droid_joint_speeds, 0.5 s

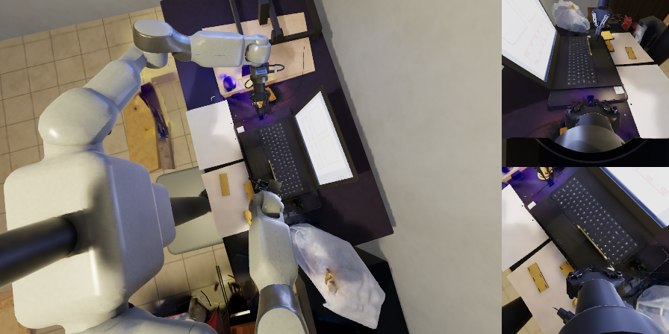R joints 41 76 -112 100 123 -25 16, 419 -8 44, 11 17 -98, 82 -57 0, 0. L joints 10 -36 36 -56 -16 -14 75, 480 338 42, -4 -57 -82, -100 5 1, 19. Camera 345 -11 989, 3 13 -99, 97 -24 0

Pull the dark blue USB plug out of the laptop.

[0.00, 0.00, 0.00, 0.00, 0.01, 0.01, 0.01, 1.00, 0.00, 0.00, 0.00, 0.00, 0.00, 0.00, 0.00, 1.00]
